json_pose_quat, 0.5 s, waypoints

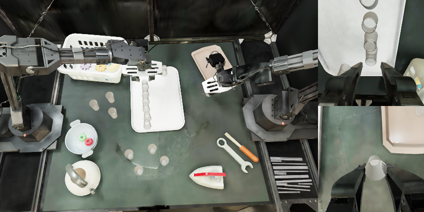R 121 -244 56, 28 15 -95, 27 -96 -7, 32. L 175 35 73, 22 -4 -97, 2 100 -4, 46. Camera -295 -3 842, 41 -2 -91, -5 -100 0
{"right": {"position": [0.121, -0.244, 0.056], "rotation": [0.055, -0.979, -0.128, -0.152], "gripper": 0.032}, "left": {"position": [0.175, 0.035, 0.073], "rotation": [0.112, 0.008, 0.993, -0.020], "gripper": 0.046}}

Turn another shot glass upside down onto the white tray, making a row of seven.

{"right": {"position": [0.148, -0.201, 0.137], "rotation": [0.262, -0.953, -0.075, -0.132], "gripper": 0.026}, "left": {"position": [0.198, 0.091, 0.198], "rotation": [0.259, 0.204, 0.924, -0.195]}}
